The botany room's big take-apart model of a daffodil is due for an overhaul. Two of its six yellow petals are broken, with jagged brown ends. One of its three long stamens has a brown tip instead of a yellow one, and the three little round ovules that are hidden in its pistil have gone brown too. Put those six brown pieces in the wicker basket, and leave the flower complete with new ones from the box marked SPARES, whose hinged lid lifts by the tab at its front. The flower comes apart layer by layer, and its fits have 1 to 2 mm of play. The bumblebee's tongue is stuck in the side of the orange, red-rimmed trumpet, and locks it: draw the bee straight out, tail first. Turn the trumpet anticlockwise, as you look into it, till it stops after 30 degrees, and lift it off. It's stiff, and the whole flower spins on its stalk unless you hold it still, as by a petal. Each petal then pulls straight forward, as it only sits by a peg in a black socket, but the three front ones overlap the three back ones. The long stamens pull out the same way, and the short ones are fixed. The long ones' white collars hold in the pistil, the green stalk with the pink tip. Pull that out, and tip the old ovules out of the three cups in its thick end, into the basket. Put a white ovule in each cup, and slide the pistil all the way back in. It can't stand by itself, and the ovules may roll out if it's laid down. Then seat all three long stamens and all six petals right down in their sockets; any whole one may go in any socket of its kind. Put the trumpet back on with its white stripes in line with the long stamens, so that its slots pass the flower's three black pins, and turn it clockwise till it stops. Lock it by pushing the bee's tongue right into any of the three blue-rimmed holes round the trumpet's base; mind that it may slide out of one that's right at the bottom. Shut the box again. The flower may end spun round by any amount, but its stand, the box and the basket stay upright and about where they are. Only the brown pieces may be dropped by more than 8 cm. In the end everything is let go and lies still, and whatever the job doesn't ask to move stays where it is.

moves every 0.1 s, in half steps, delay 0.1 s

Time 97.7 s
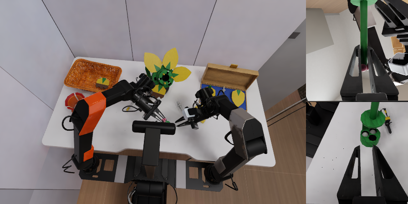C562 R533695323422561484479499598016 L518680319575544451563476574009

R597516548470564468500
R605520554470570466500
R611520556474572465500
R613518556476572467500
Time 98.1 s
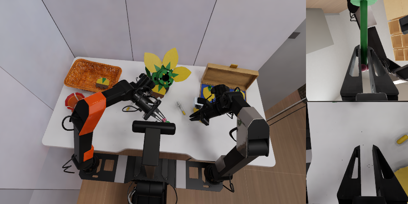C562 R553699333436577502527520594016 L518680319575544451563476574009

R615518555478574469506
R619522557478576471506
R622524559480578471500
R624524561482578471500
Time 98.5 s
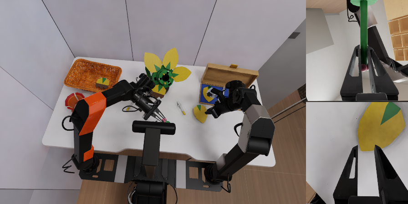C562 R576703343460590517576522561021 L518680319575544451563476574009

R626524563489576475500
R628526565493576474500
R617526557495572476500
R605524554497564480500
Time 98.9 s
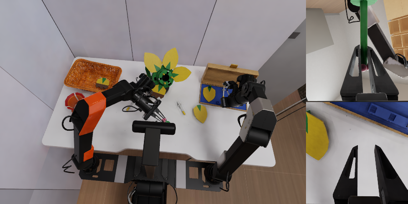C562 R601706355490597523599508509022 L518680319575544451563476574009

R574520538499544488500
R550516525500526492500
R525510511498512496500
R512504505
